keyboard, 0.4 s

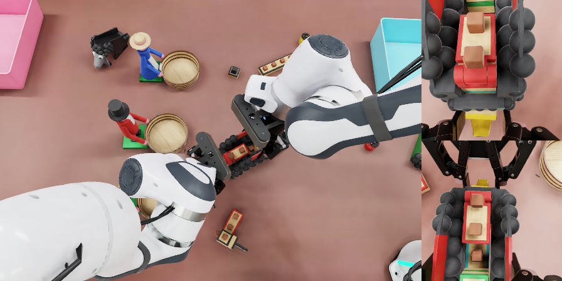R 95 778 293, -28 95 -14, -49 -1 87, 73. L 3 852 242, 47 84 27, 45 4 -89, 43. Camera 896, -2 93 36, 100 2 0

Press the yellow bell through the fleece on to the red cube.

R> a1 x41 L> x1
